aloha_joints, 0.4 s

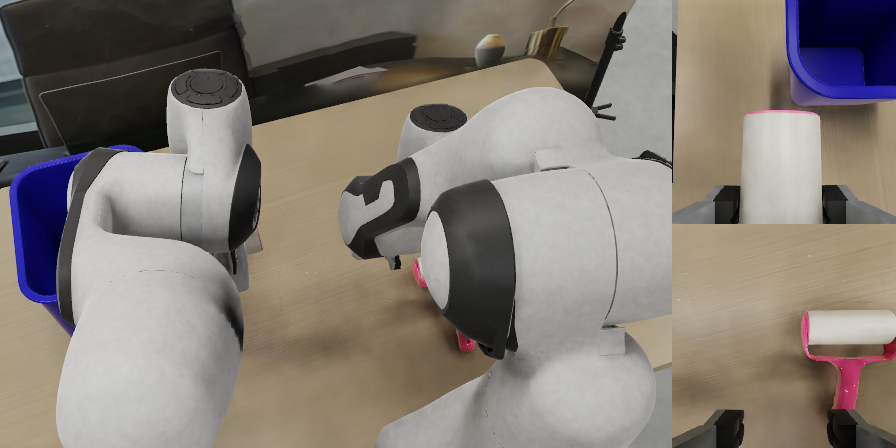R joints -3 -10 -9 -162 0 147 42, 342 -287 140, -9 5 -99, -16 -99 -3, 48. L joints 21 -27 -53 -142 -20 123 -62, 362 -11 286, 3 8 -100, 100 -2 3, 42. Camera -190 12 1098, 54 -18 -82, -31 -95 0
[0.368, -0.478, -0.929, -2.486, -0.349, 2.145, -1.078, 0.54, -0.048, -0.166, -0.151, -2.824, 0.005, 2.565, 0.737, 0.62]

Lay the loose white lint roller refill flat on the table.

[0.652, 0.015, -1.269, -2.279, 0.102, 2.228, -1.471, 0.00, -0.146, -0.073, -0.241, -2.876, -0.078, 2.721, 0.620, 0.62]
